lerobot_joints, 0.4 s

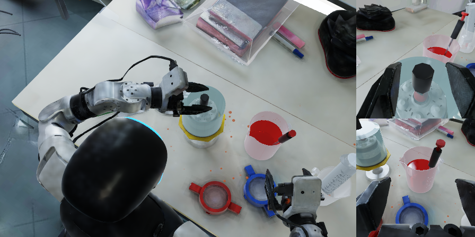R joints 37 -66 -50 -34 72 29 32, 245 -227 189, 80 49 -34, 52 -85 0, 69. L joints -41 51 -21 -30 -68 40 0, 324 6 185, 58 -78 -24, -80 -60 0, 45. Camera -79 -151 927, 39 22 -89, 50 -87 0
{"right_j1.pos": 37.3, "right_j2.pos": -65.6, "right_j3.pos": -50.1, "right_j4.pos": -34.3, "right_j5.pos": 72.2, "right_j6.pos": 29.4, "right_j7.pos": 32.2, "right_grip.pos": 84, "left_j1.pos": -41.0, "left_j2.pos": 50.8, "left_j3.pos": -21.3, "left_j4.pos": -29.5, "left_j5.pos": -68.5, "left_j6.pos": 40.1, "left_j7.pos": 0.0, "left_grip.pos": 54}

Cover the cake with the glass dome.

{"right_j1.pos": 37.3, "right_j2.pos": -65.6, "right_j3.pos": -50.1, "right_j4.pos": -34.3, "right_j5.pos": 72.2, "right_j6.pos": 29.4, "right_j7.pos": 32.2, "right_grip.pos": 85, "left_j1.pos": -34.5, "left_j2.pos": 60.9, "left_j3.pos": -11.1, "left_j4.pos": -36.2, "left_j5.pos": -78.0, "left_j6.pos": 40.3, "left_j7.pos": -1.1, "left_grip.pos": 65}
